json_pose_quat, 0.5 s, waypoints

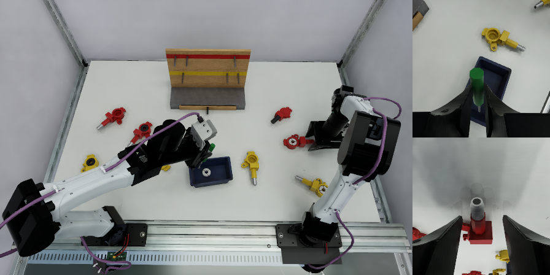R 330 -369 26, 0 1 -100, -100 1 0, 54. L 214 13 174, 44 -77 -47, -87 -50 1, 15. Camera -174 16 938, 50 0 -87, 1 -100 0
{"right": {"position": [0.330, -0.369, 0.026], "rotation": [0.004, -0.703, 0.711, 0.003], "gripper": 0.054}, "left": {"position": [0.214, 0.013, 0.174], "rotation": [0.260, 0.743, -0.426, 0.446], "gripper": 0.015}}

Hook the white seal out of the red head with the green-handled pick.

{"right": {"position": [0.333, -0.371, 0.019], "rotation": [0.002, -0.703, 0.711, -0.002]}, "left": {"gripper": 0.000}}
